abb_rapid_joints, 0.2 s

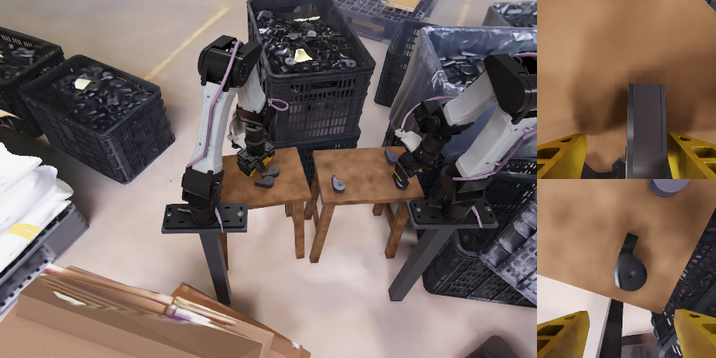R joints 9 85 18 -13 -2 -16, 186 -277 484, 16 6 -99, 41 -91 2, 61. L joints -24 124 51 -17 0 -69, 269 185 419, 0 -1 -100, 70 -71 1, 56. Camera -521 161 1332, 63 -1 -78, -2 -100 0
T_ROB_R: MoveAbsJ [9.0,85.4,18.4,-13.4,-1.6,-15.6], vmax, fine, tool0;
T_ROB_R: g_MoveTo 61.2;
T_ROB_L: MoveAbsJ [-24.5,124.2,51.0,-16.6,0.5,-69.1], vmax, fine, tool0;
T_ROB_L: g_MoveTo 55.8;

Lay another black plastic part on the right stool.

T_ROB_R: g_MoveTo 61.7;
T_ROB_L: MoveAbsJ [-22.5,125.4,54.5,-20.3,2.3,-65.6], vmax, fine, tool0;
T_ROB_L: g_MoveTo 55.3;
